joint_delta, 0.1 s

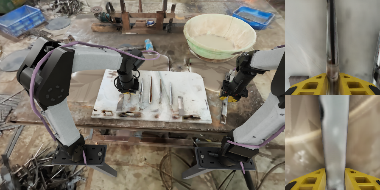R joints -17 100 57 -47 0 4, 271 -373 14, 0 0 -100, -36 -93 0, 22. L joints -35 104 68 -47 -5 -32, 290 102 37, 14 -1 -99, -5 -100 0, 14. Camera -124 8 607, 57 4 -82, 3 -100 -3

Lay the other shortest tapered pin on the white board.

R500500500500500500478 L497507498521490492486
